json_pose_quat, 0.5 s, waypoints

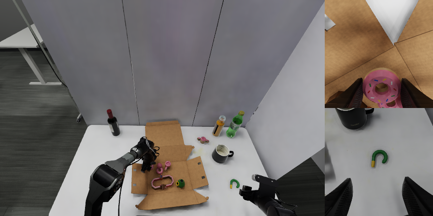R 190 -355 216, 61 -12 -78, -24 -97 -3, 55. L 359 111 54, -1 -4 -100, 92 -40 0, 43. Camera -46 32 945, 71 2 -71, 3 -100 1
{"right": {"position": [0.190, -0.355, 0.216], "rotation": [0.023, 0.936, -0.119, 0.330], "gripper": 0.055}, "left": {"position": [0.359, 0.111, 0.054], "rotation": [0.012, 0.836, 0.548, -0.017], "gripper": 0.043}}

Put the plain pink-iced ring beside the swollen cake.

{"right": {"position": [0.191, -0.355, 0.217]}, "left": {"position": [0.360, 0.102, 0.054], "rotation": [0.017, 0.834, 0.551, -0.018], "gripper": 0.037}}
